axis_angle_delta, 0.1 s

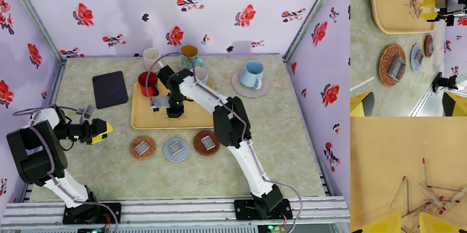R 397 13 37, 2 15 -99, 100 5 3, 17. L 269 262 117, 19 -86 -47, -6 -49 87, 67. Camera -158 16 955, 51 -1 -86, -2 -100 0

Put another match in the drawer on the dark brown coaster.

right position: 0.2 0.5 0.1; rotation: 0.92 0.23 0.30 1.3; gripper: 1.8
left position: 0.0 0.0 0.0; rotation: -0.48 0.88 0.00 0.1; gripper: 6.8
